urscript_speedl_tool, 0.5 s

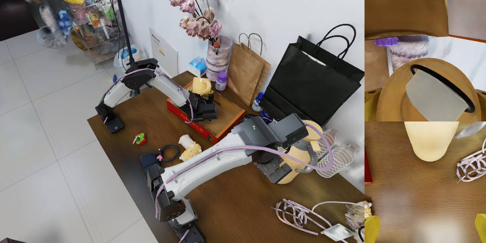R 246 601 297, 36 89 27, 57 2 -82, 94. L 91 794 763, 19 10 98, -98 3 19, 82. Camera 909, 0 81 59, 100 0 0

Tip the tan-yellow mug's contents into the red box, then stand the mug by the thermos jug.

speedl(in_tool([0.000, 0.000, 0.000, 0.00, 0.00, 0.00]), a=5) # right
rq_move(0) # right
speedl(in_tool([0.000, 0.000, 0.001, -0.01, -0.01, -0.01]), a=5) # left
rq_move(72) # left
